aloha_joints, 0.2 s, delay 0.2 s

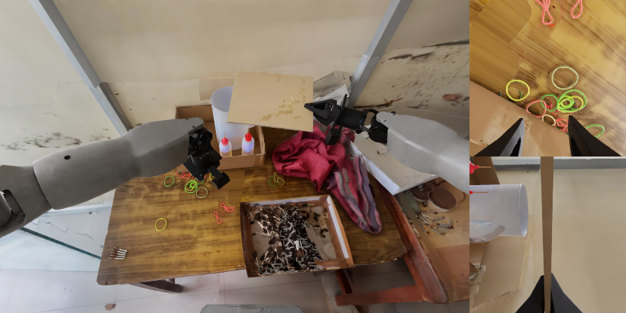R joints -52 -54 76 81 35 36 -25, 672 -148 285, 39 92 0, 1 0 100, 4. L joints 60 48 -87 -97 -23 4 74, 534 170 117, 1 1 -100, -66 75 0, 38. Torso joints -217. Base. Head 0 57. Camera 161 60 783, 55 2 -83, 1 -100 -2
[1.052, 0.830, -1.512, -1.700, -0.406, 0.070, 1.299, 0.43, -0.911, -0.936, 1.326, 1.409, 0.604, 0.634, -0.437, 0.04, -0.217, 0.000, 0.000, 0.000, 0.000, 0.993]

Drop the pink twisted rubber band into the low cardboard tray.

[1.014, 0.828, -1.500, -1.723, -0.394, 0.233, 1.295, 0.43, -0.932, -0.851, 1.334, 1.366, 0.611, 0.630, -0.408, 0.00, -0.217, 0.000, 0.000, 0.000, 0.000, 0.992]
